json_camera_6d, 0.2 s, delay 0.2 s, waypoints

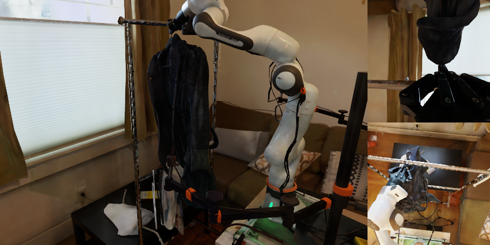R -63 -463 1251, -53 21 82, -81 17 -56, 4. Camera 1098, 0 -95 -31
{"arm": {"position": [-0.063, -0.463, 1.251], "rotation": [0.263, 0.962, -0.078, -0.808, 0.175, -0.563], "gripper": 0.004}}

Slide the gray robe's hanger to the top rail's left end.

{"arm": {"position": [-0.100, -0.450, 1.214], "rotation": [0.263, 0.960, -0.091, -0.820, 0.173, -0.546], "gripper": 0.000}}
